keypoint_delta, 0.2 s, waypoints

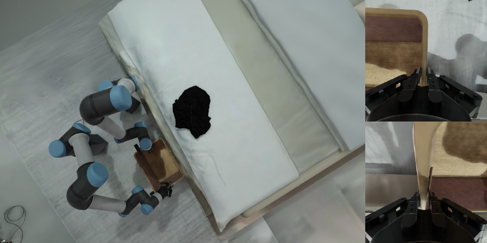R -106 1355 -400, 52 79 33, -53 -1 85, 17. L -300 1352 -92, -18 98 -11, -53 0 85, 14. Camera 1587, -1 100 8, 100 1 0

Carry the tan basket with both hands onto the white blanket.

R499460500493500514511500486 L500460500507500488493500512
